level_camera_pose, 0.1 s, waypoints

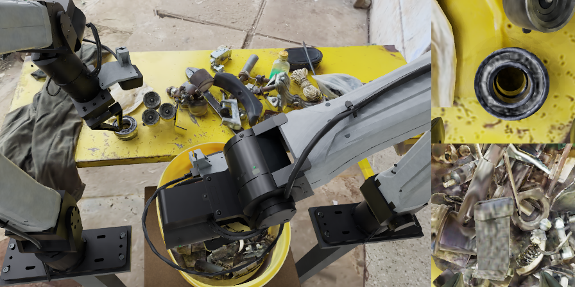R 42 486 181, -9 97 23, 91 -1 41, 42. L -187 495 413, 26 95 17, 54 0 -84, 72. Camera 567, 5 82 57, 100 -6 0
R510621295491597523591499541042 L453624353526595517554500416072

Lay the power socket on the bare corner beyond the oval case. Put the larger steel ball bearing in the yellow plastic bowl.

R510624296491597523591499541042 L454625354525595516554500416072
